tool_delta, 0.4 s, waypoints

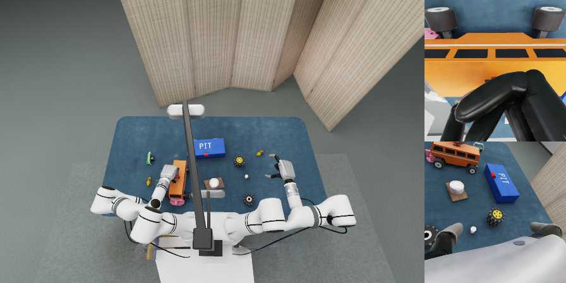R 301 1044 413, -72 55 41, 25 -34 91, 98, tips -5 66 147, -11 154 152, -14 79 81, -30 80 71, -46 83 61. L -225 1176 395, 39 92 -2, 6 -1 100, 9, tips -2 95 116, 21 107 143, 18 80 81, 34 81 71, 54 79 71. Camera 1288, -1 88 48, 100 1 0

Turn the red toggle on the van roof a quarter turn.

L500499500507500515491t500500500
